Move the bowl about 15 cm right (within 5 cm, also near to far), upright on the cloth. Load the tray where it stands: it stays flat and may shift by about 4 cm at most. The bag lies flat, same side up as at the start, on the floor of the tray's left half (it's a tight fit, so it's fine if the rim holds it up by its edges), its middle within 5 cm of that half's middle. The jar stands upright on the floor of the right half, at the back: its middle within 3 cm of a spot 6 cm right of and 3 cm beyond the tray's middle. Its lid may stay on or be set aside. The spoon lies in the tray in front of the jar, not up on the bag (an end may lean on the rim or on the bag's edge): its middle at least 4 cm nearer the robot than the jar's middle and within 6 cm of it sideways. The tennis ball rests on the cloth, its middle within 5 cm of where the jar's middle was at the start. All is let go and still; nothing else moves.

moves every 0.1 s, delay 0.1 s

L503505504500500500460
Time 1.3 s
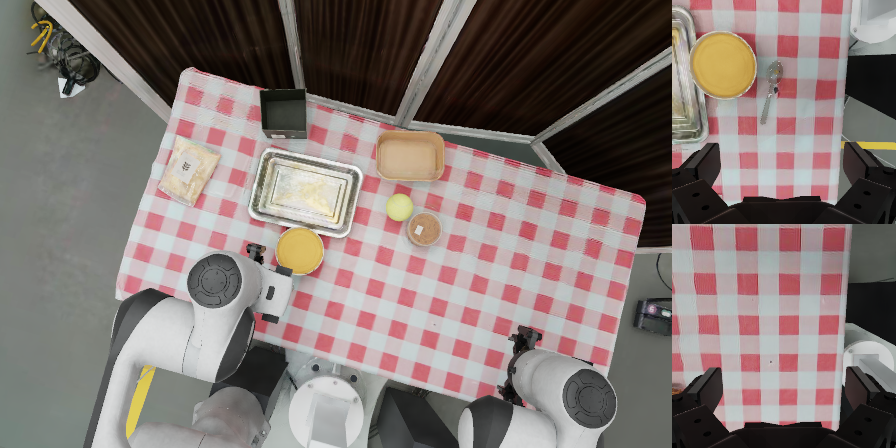C584 R585758214502600498474499403085e553671101 L464756249499600498474498403085e434671136

L505510508499500500460
L512523518498500500460
L518536527496500501460
L527551537495500501469
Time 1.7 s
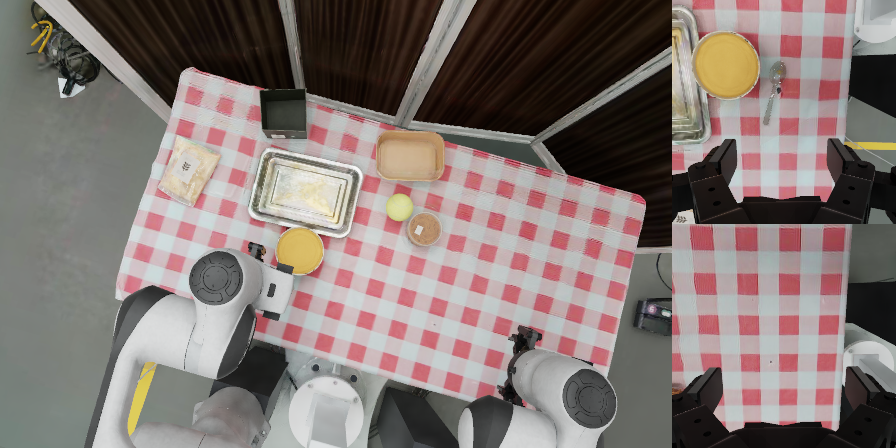C584 R585758214502600498474499403085e553671101 L465759252499600498474498404053e435669142

L534561545493499501479
L538566550492499501488
L541569552491498501500
L541569554491498501500
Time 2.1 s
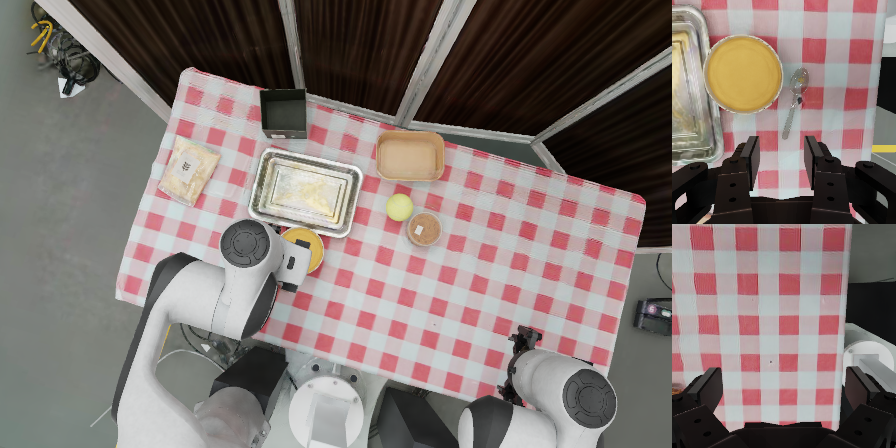C584 R585758214502600498474499403085e553671101 L472775263497600494473493404032e441665163

L542569555491498501500
L539564552492498501500
L536560548493497501500
L529547538495497500500
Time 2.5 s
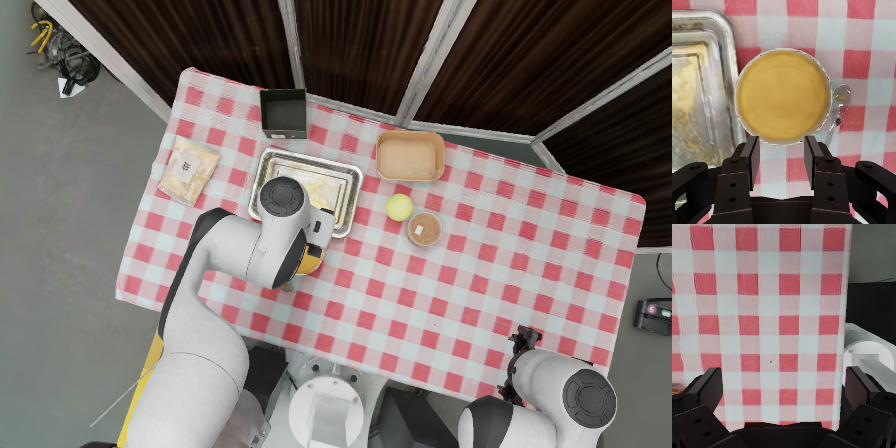C584 R585758214502600498474499403085e553671101 L481793277495599487473486405032e449666188

L524536530496497500500
L516522519498498500500
L512511512
L509505506
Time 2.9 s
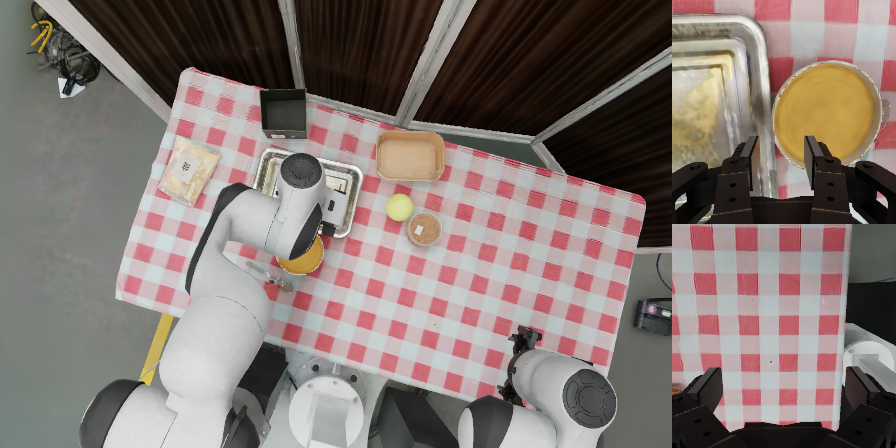C584 R585758214502600498474499403085e553671101 L485802283495598483473483405032e454670202

L507502503
L506502501
L505503500
L505503500
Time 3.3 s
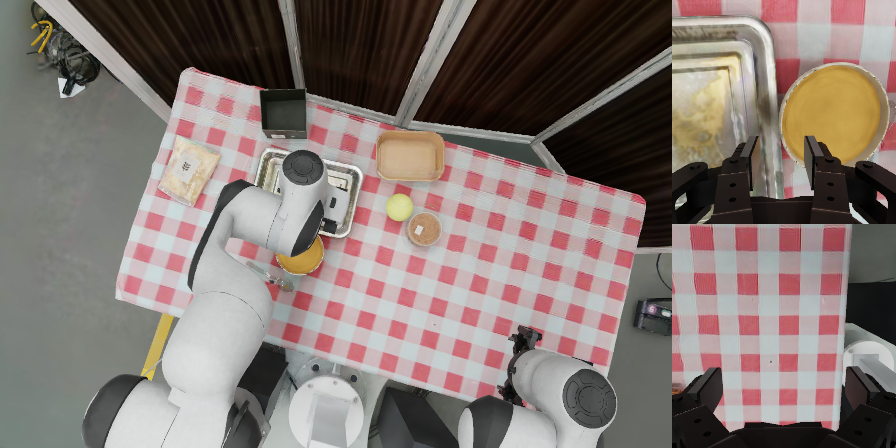C584 R585758214502600498474499403085e553671101 L486801284495599484473483405032e454671203

L505503500
L504503500
L503503501
L502502501
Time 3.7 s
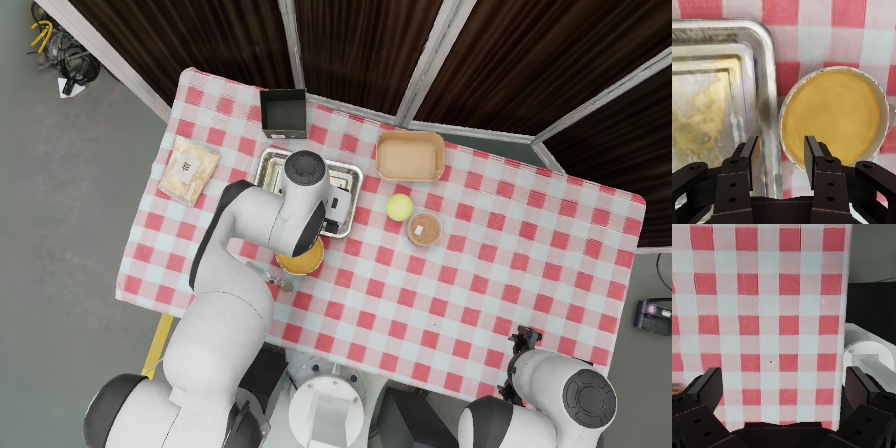C584 R585758214502600498474499403085e553671101 L486802284495599484474483405032e454671203

L502502501
L502502501
L502502501
L502502501
L502502501
L502502501
L502501501
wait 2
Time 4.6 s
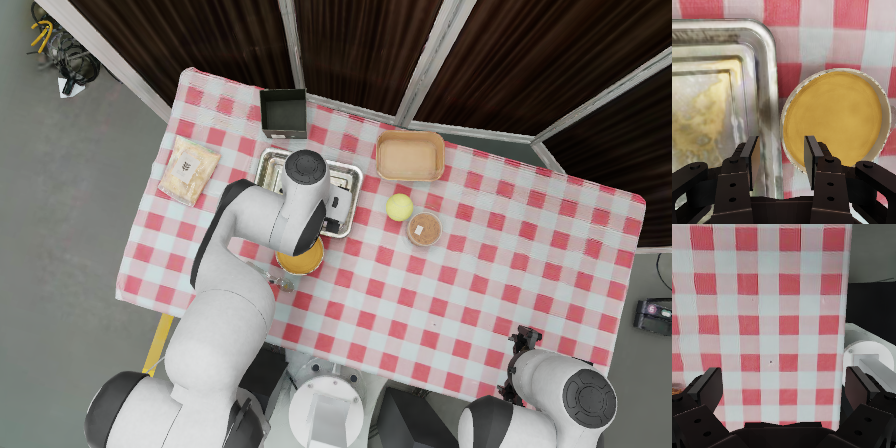C584 R585758214502600498474499403085e553671101 L487802284495598483475483405032e455671204

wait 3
L499506498
L499512496
L498521493
L497529490
L496529489
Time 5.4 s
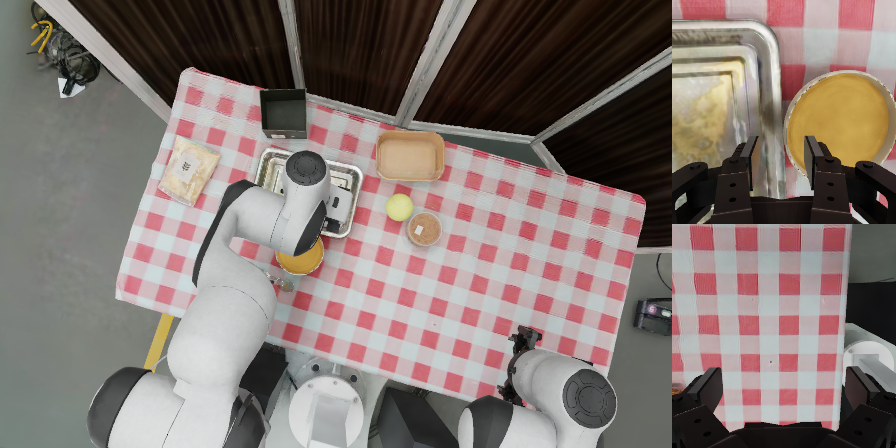C584 R585758214502600498474499403085e553671101 L487806284496599484475483405032e455672205

L496527489
L496520492
L497514493
L497510495
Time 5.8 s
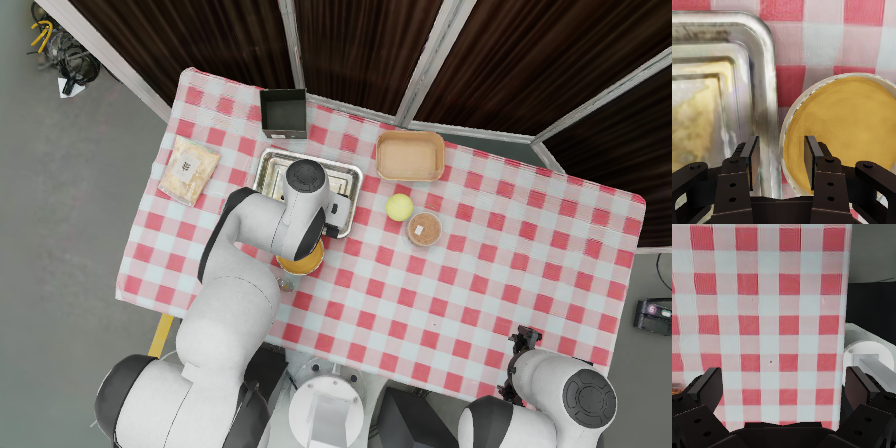C584 R585758214502600498474499403085e553671101 L487813282496598483475483405032e456674209

L497509495
L497506496
L497504496
L498502496500500500468
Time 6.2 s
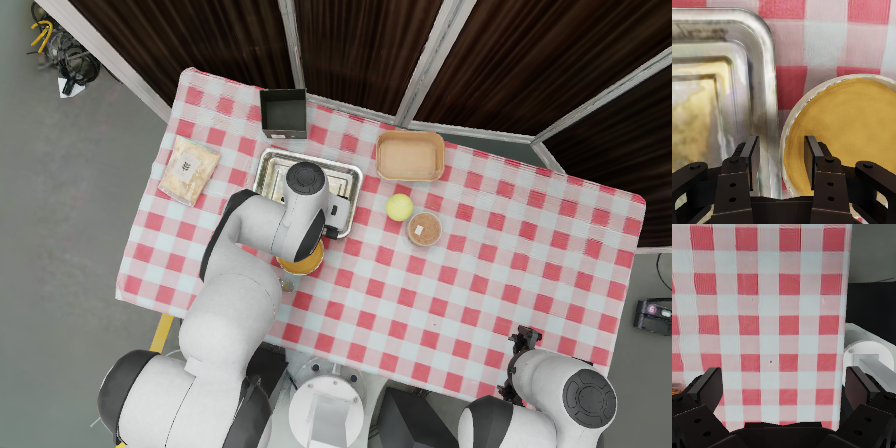C584 R585758214502600498474499403085e553671101 L486815282496598483475483405032e457675210

L498501496500500500468
L498501496500500500471
L498501496500500500481
L498501496500500500490
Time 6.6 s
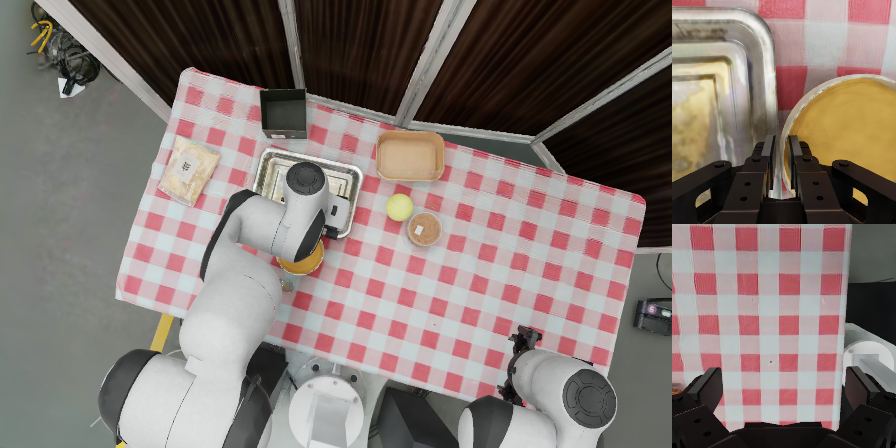C584 R585758214502600498474499403085e553671101 L486815282496598483475483405006e457675210

L498501496500500500494
L498501496500500500495
L498501496500500500495
L498501496
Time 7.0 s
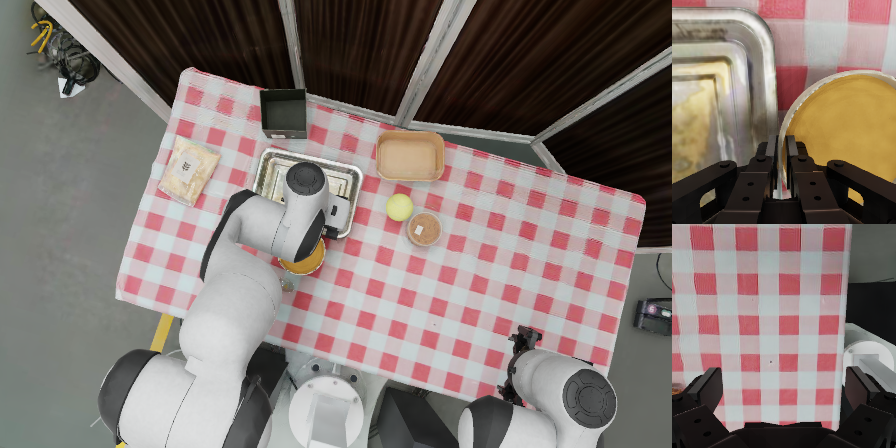C584 R585758214502600498474499403085e553671101 L486815282496599483475483405005e457675210

L498501496
L498501496
L498501497
L500493496
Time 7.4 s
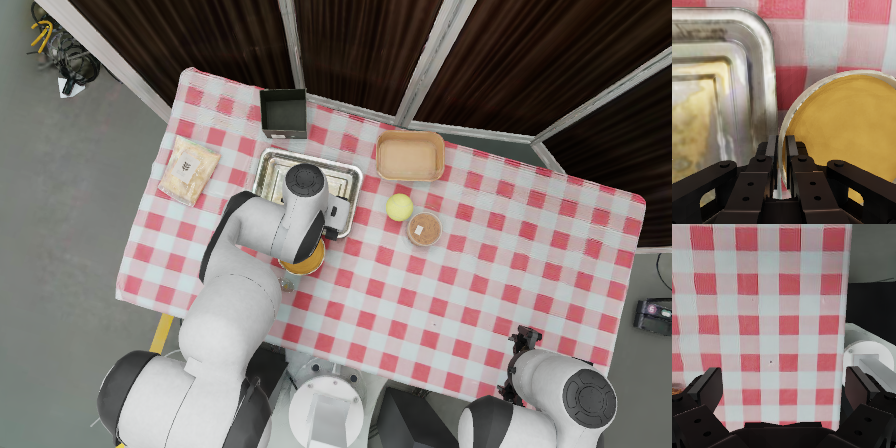C584 R585758214502600498474499403085e553671101 L486815281496599484475483405005e457675209

L502486497
L504478497
L507471498
L507471500
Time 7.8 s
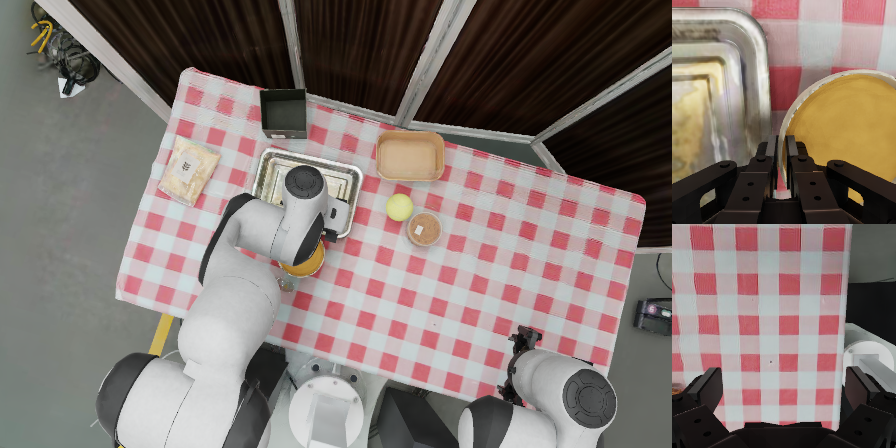C584 R585758214502600498474499403085e553671101 L486815280496599483475483405005e456674208

L506474502
L504479503
L502483502
L502485502
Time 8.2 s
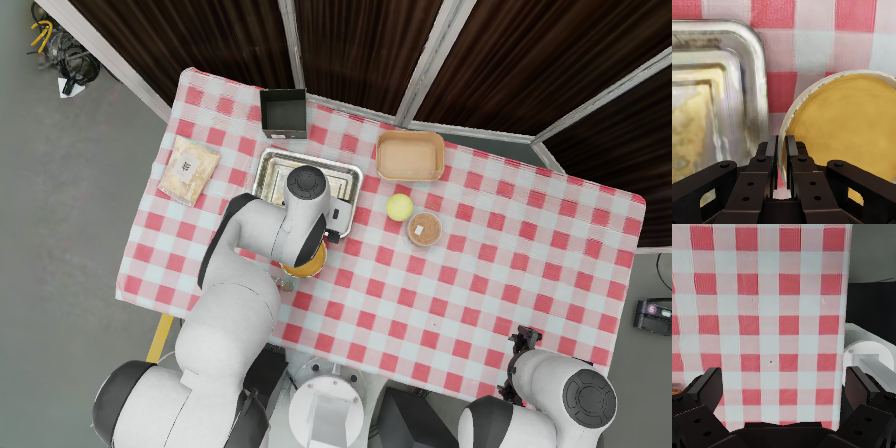C584 R585758214502600498474499403085e553671101 L487812280496599484475483405005e456673206

L502485503
L502484504
L502484504
L502484504
L502484504
L502484504
L502484504
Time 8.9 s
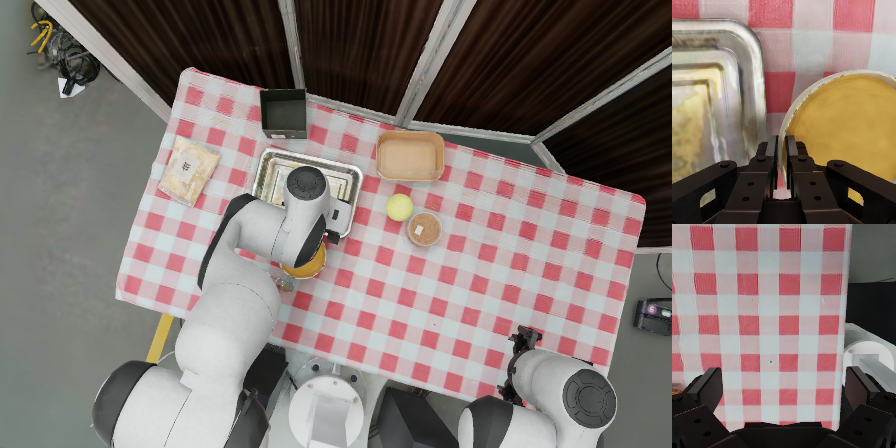C584 R585758214502600498474499403085e553671101 L487812279496599483475483405005e456673206

L503485505
L503489505
L503494504
L502499502
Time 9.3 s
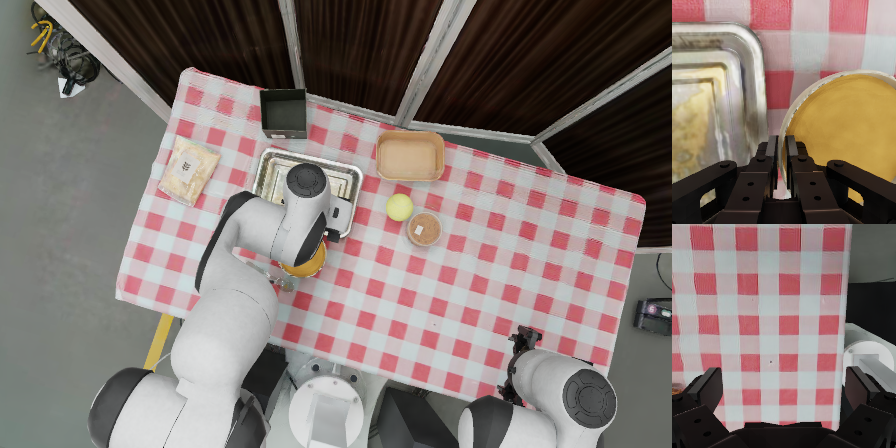C584 R585758214502600498474499403085e553671101 L487808280496599484475483405005e455672204

L502501502
L502501502
L502501502
L502501502
L502501502
L502501502
L502502502
L501502502
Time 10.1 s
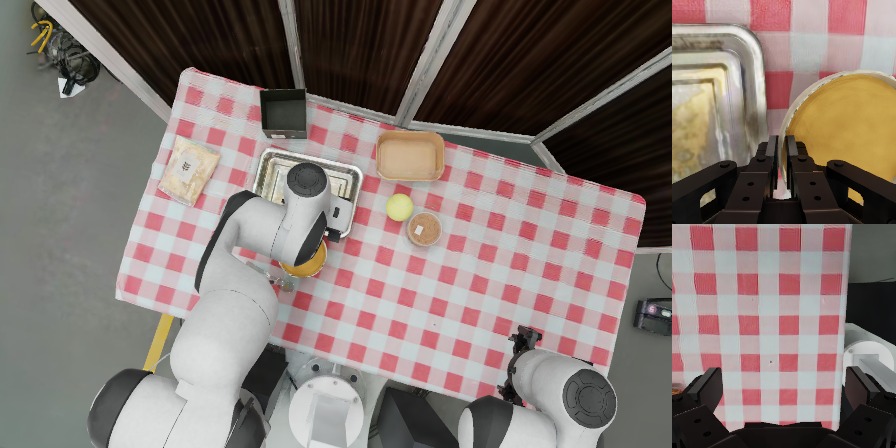C584 R585758214502600498474499403085e553671101 L488807280496599483475483405005e455672204

L501502502
L500503502
L508503500
L516503498
L534503494
L549503491
L562504489
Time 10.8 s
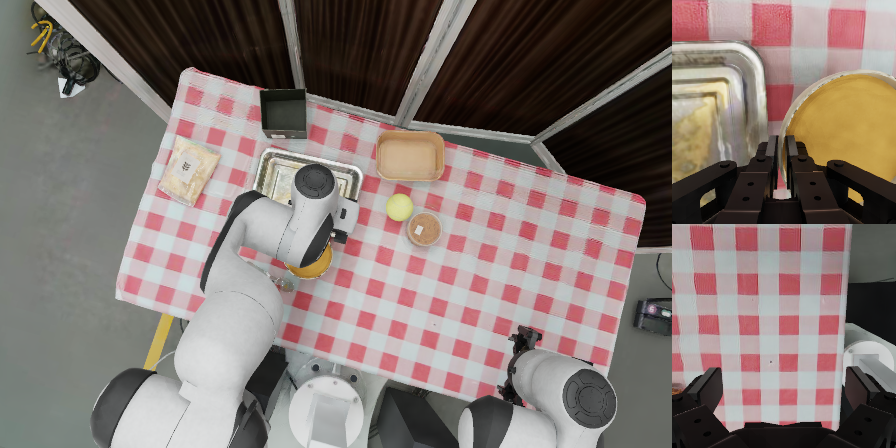C584 R585758214502600498474499403085e553671101 L495807278496599484475483405005e457672204

L568505489
L566506490
L561508492
L544516497
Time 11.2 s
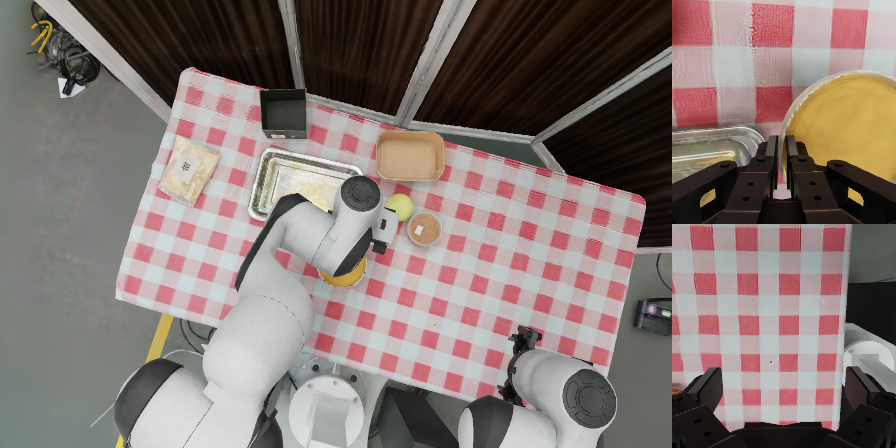C584 R585758214502600498474499403085e553671101 L515806273496599484474483405005e462674205

L530523500
L514525504
L506525506
L502521508
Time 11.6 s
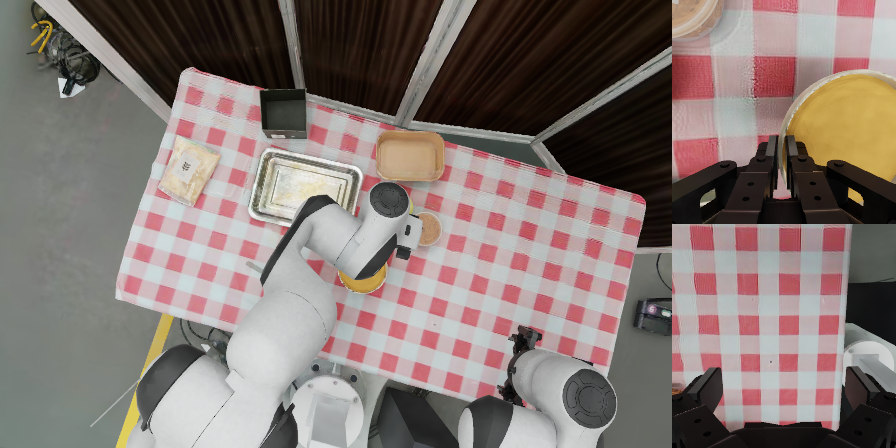C584 R585758214502600498474499403085e553671101 L523811271495598482475481405005e466677208

L502518509
L502514509
L501510509
L501508509502500499533
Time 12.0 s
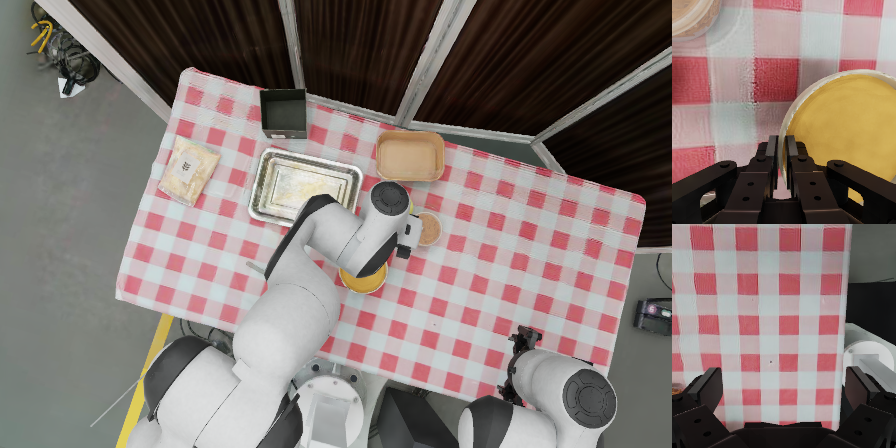C584 R585758214502600498474499403085e553671101 L523814271495598481475480405005e468678210

L501507508503500499533
L500507508502500499530
L499508507502500500522
L499508506502500500513
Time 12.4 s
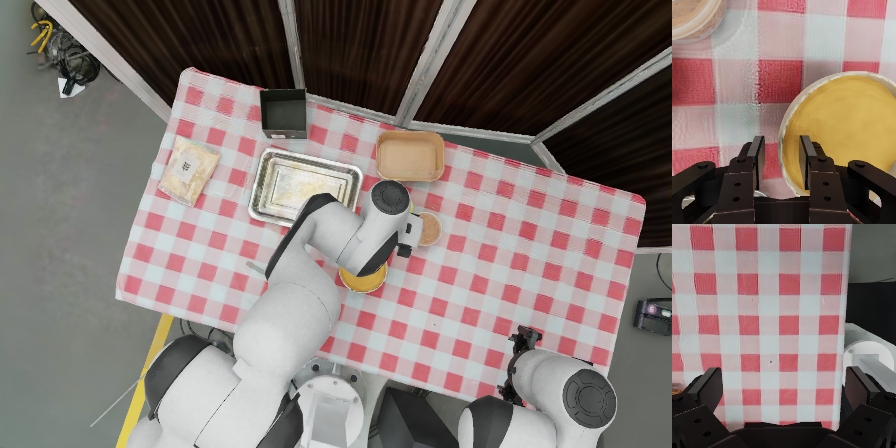C584 R585758214502600498474499403085e553671101 L523813272496598482475481405034e468678210

L498509505502500500505
L498509505
L498509505
L498509505
L498509505
L498509505
L498509505
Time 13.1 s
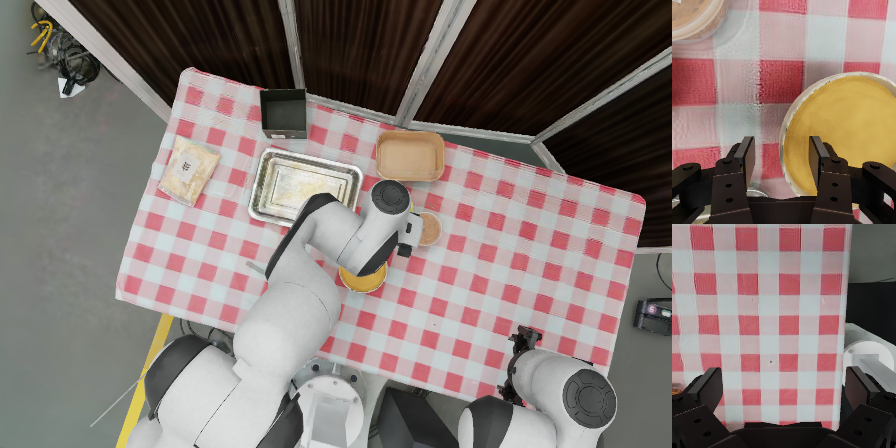C584 R585758214502600498474499403085e553671101 L524813272496598482475481405038e468678210

L498508504
L497506503
L497503502
L498500501
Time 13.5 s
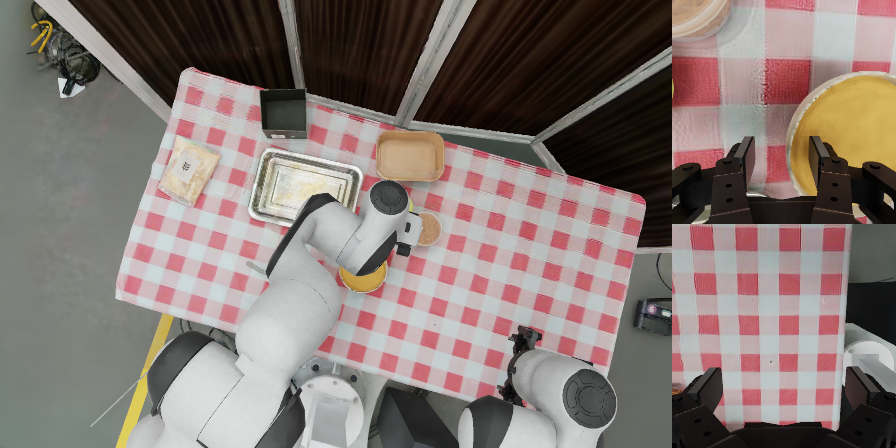C584 R585758214502600498474499403085e553671101 L523816273496598483475482405038e468679211

L499498501
L499498501
L499498500
L499498500
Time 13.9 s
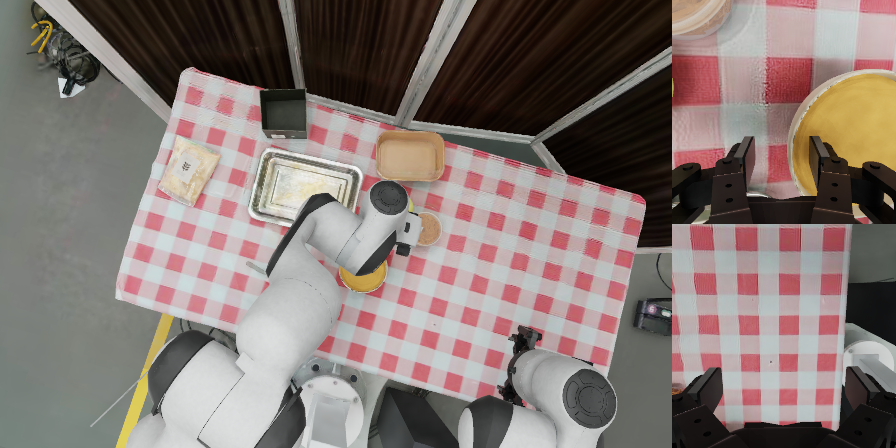C584 R585758214502600498474499403085e553671101 L523816273496598483475482405038e468679212

L499498500
L499498500
L499498500
L499498500
L499498500
L499498500
L499490498
L499483497
L499469500
L499457503
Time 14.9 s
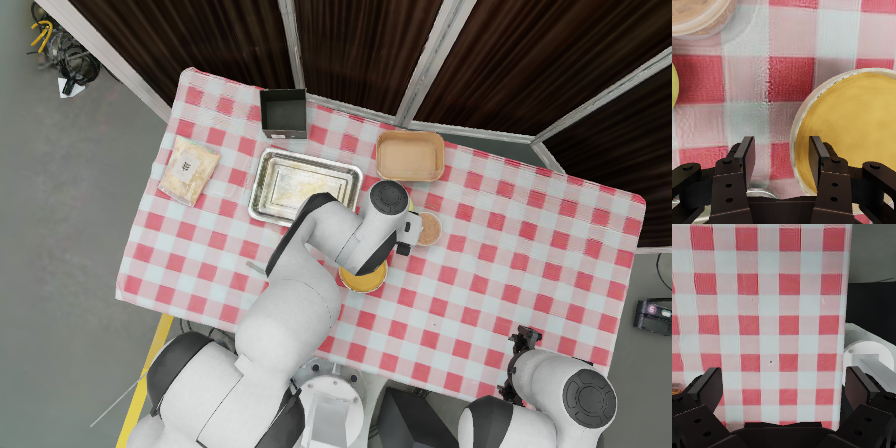C584 R585758214502600498474499403085e553671101 L524814274496599484475484405038e467678210

L476460494501504500500
L453466486503507499500
L429480475504511498500
L413490466505513497500
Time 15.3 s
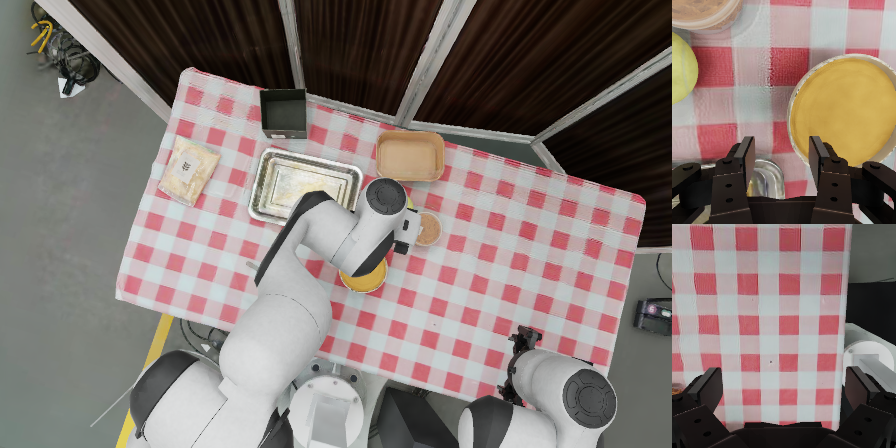C584 R585758214502600498474499403085e553671101 L517804274496599488472487405038e462673202

L408495461507514496500
L408496459508515496500
L411499457507514496500
L413501458507514496500
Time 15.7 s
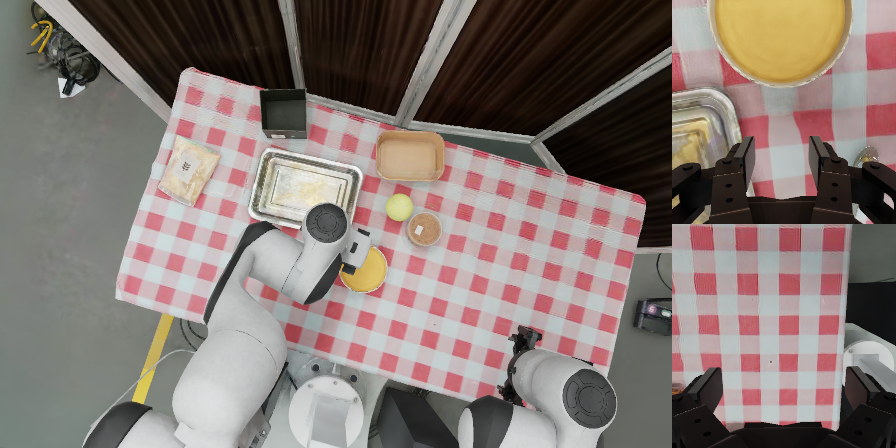C584 R585758214502600498474499403085e553671101 L491804266497600494461494408038e453666190

L421507462506511497500
L429513466505509498500
L447513473503506498500
L462512480502505499500
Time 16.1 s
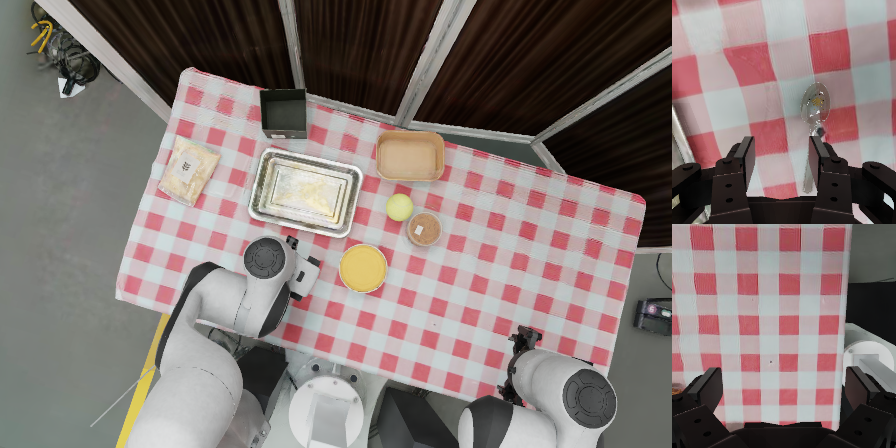C584 R585758214502600498474499403085e553671101 L469808256499600499454499411038e446664179

L478507488501504499500
L489503494501504500500
L494500497501504500500
L496499499501503500500
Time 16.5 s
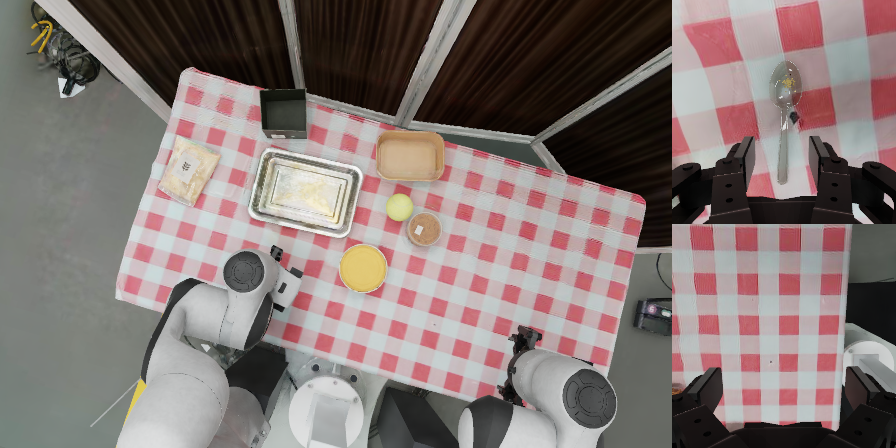C584 R585758214502600498474499403085e553671101 L465810254500600500453499412038e444663178

L496499498
L496499498
L496499498
L496499498
L496499498
L496499498
L496499498
L496499498
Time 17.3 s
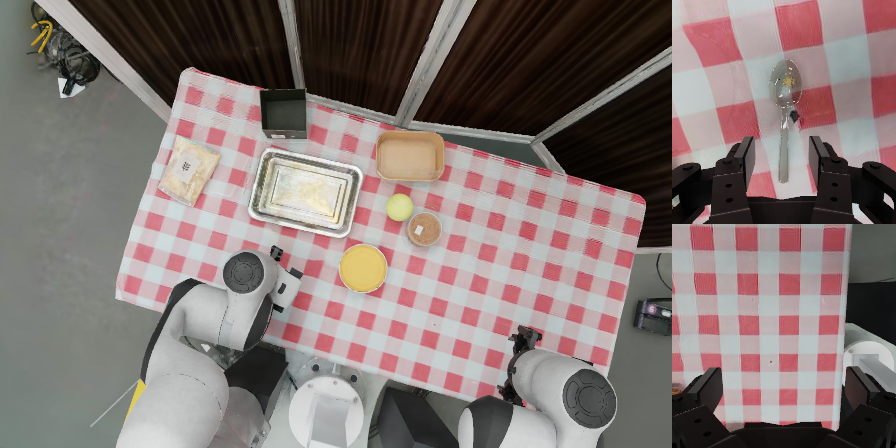C584 R585758214502600498474499403085e553671101 L464810254500600500452500412038e444663177

L498500498
hold
hold
hold
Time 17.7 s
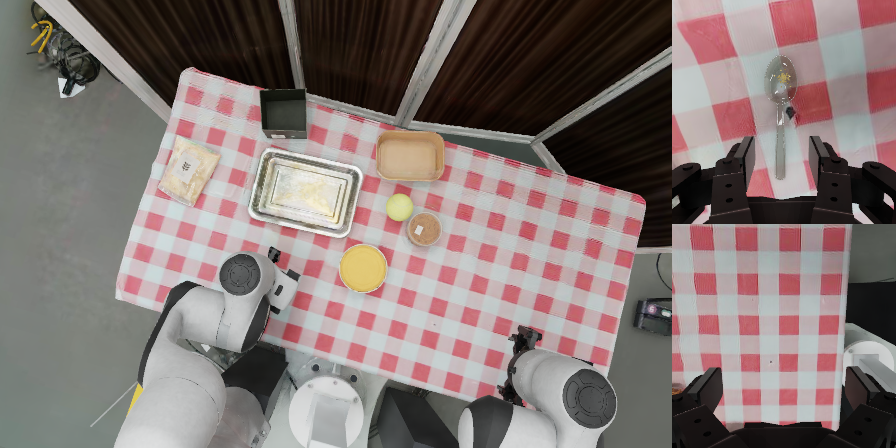C584 R585758214502600498474499403085e553671101 L463809253500600500451500413038e444663176

hold
hold
hold
hold
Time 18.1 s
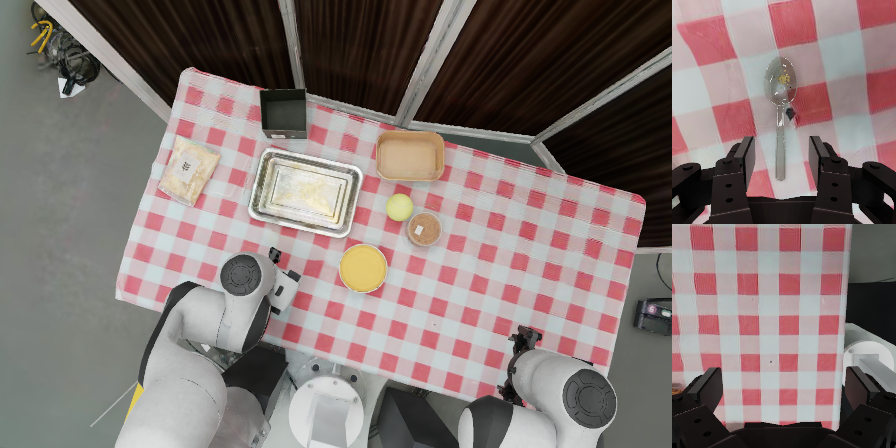C584 R585758214502600498474499403085e553671101 L464809253500600500451500413038e444663176

hold
L500508501
L500515501
L500527501
L500538501
